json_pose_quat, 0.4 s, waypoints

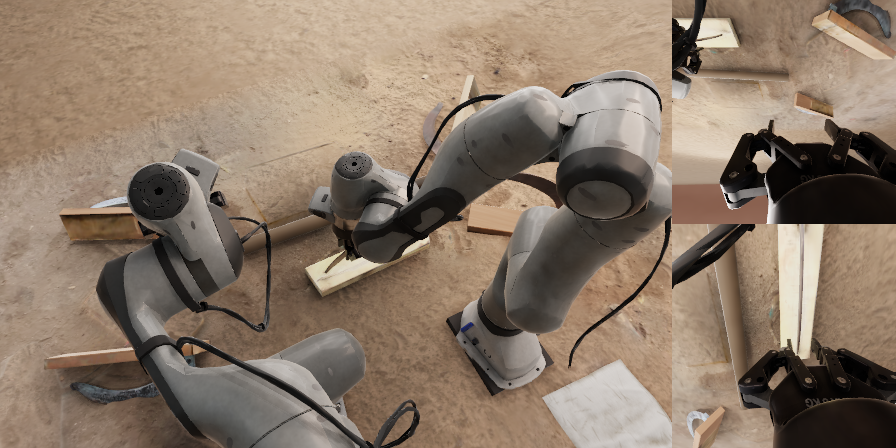R 297 6 120, 2 2 -100, -100 -3 -2, 38. L 349 314 400, 48 1 -88, -2 100 1, 88. Camera -182 255 1132, 47 -22 -86, -42 -91 0
{"right": {"position": [0.297, 0.006, 0.120], "rotation": [0.013, -0.716, 0.698, -0.001], "gripper": 0.038}, "left": {"position": [0.349, 0.314, 0.400], "rotation": [0.250, -0.008, 0.968, 0.005], "gripper": 0.088}}

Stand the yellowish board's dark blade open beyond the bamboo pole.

{"right": {"position": [0.299, 0.004, 0.093], "rotation": [0.010, -0.715, 0.699, -0.008], "gripper": 0.000}}
